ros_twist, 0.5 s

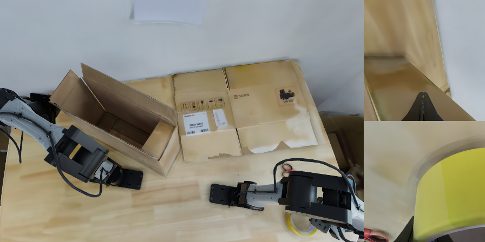R -6 -474 45, 14 24 -96, -87 49 0, 14. L 179 429 209, 56 -10 -82, 83 3 56, 0. Camera -99 -40 970, 36 6 -93, 16 -99 0

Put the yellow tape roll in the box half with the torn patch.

right_twist: {linear: {x: 0.002, y: 0.000, z: 0.031}, angular: {x: -0.72, y: 0.57, z: -0.11}}
right_gripper: {position: 0.000}
left_twist: {linear: {x: 0.000, y: 0.000, z: 0.000}, angular: {x: 0.00, y: 0.00, z: 0.00}}
left_gripper: {position: 0.000}
